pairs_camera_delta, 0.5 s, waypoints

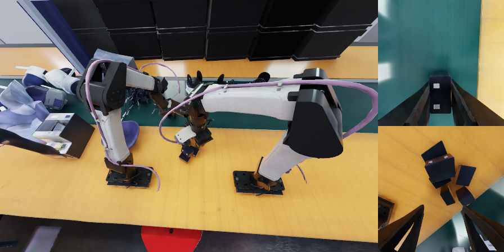R 40 59 538, 5 57 82, -50 -69 52, 68. L -102 -71 732, 39 51 76, -4 84 -55, 30. Camera 594, -3 -55 -84

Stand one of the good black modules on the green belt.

R: position x=-34 y=+22 z=-11 rotation rx=+7.5 ry=+5.0 rz=-17.4 grip=+1 | L: position x=+2 y=-1 z=+3 rotation rx=-0.6 ry=+0.9 rz=+0.2 grip=-10
